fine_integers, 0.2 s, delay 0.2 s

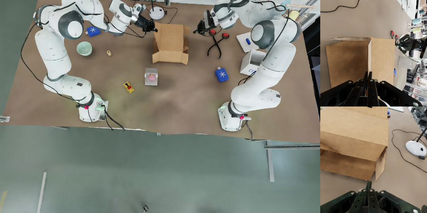R 612 -238 103, 3 71 -70, 97 16 20, 0. L 547 71 171, 0 -79 -61, 0 -61 79, 4. Camera -317 -10 1201, 26 1 -97, 6 -100 1
61190,-23784,10279,-15651,-20043,-8639,0,54688,7120,17060,22274,24,-10,363

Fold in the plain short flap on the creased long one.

68053,-23938,7170,-13147,-22266,-9333,0,54547,7292,17043,22298,37,-8,0
